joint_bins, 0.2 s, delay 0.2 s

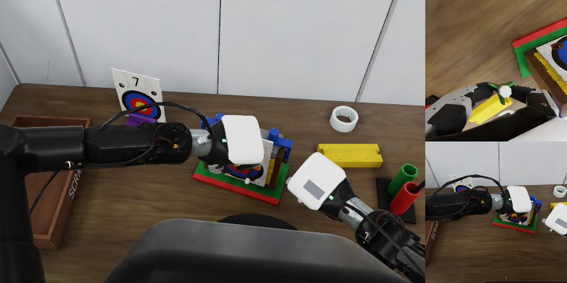R joints -27 -47 43 -36 -68 5 37, 409 -162 107, 41 -7 -91, 61 76 22, 7, tips -5 130 177, -4 155 174, -14 122 115, -33 124 111, -52 128 109. L joints -66 37 -78 -10 28 2 -16, 442 -7 151, 20 1 -98, 19 -98 3, 26, tips 9 120 180, 7 165 176, 17 123 114, 36 124 110, 55 128 108. Camera -3 21 815, 61 2 -79, 4 -100 0

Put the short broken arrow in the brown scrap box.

125 113 104 142 167 125 132 0 128 128 128 128 128 128 128 128 128 128 128 128 128 128 128 123 118 110 121 169 131 119 79 128 128 128 128 128 128 128 128 128 128 128 128 128 128 128
